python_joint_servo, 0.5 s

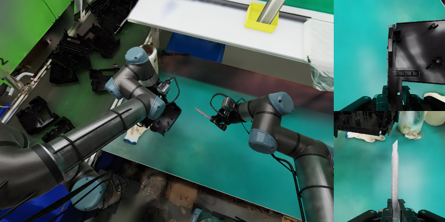R joints 83 -91 117 -113 -63 88, 460 -95 186, 1 46 -89, 100 -9 -3, 13. L joints 69 -86 115 -124 -108 -93, 481 167 165, -3 -32 -95, -94 32 -8, 28. Camera 134 31 915, 37 12 -92, 31 -95 0
right.servo_j([1.454, -1.594, 2.041, -1.973, -1.092, 1.538])
right.gripper.move(0.013)
left.servo_j([1.197, -1.504, 2.004, -2.164, -1.881, -1.618])
left.gripper.move(0.028)

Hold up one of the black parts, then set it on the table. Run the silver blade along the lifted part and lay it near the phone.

right.servo_j([1.446, -1.585, 2.031, -1.964, -1.085, 1.516])
right.gripper.move(0.000)
left.servo_j([1.140, -1.425, 1.984, -2.291, -1.900, -1.915])
left.gripper.move(0.000)
